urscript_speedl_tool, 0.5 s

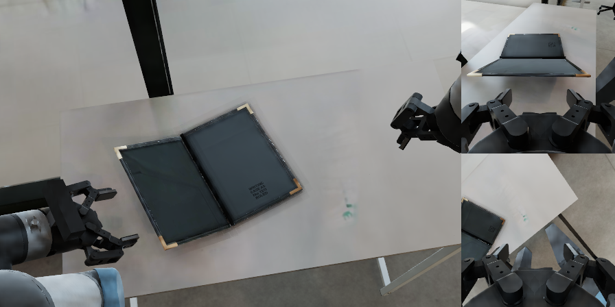R 272 681 282, 1 100 -1, 86 -1 -51, 85. L -188 935 277, 67 64 37, 48 0 -88, 85. Camera 1029, 0 92 39, 100 0 0

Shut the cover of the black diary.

speedl(in_tool([0.025, -0.026, 0.037, 0.02, -0.02, 0.09]), a=5) # right
rq_move(0) # right
speedl(in_tool([-0.006, -0.001, 0.045, 0.00, 0.00, 0.00]), a=5) # left
rq_move(0) # left
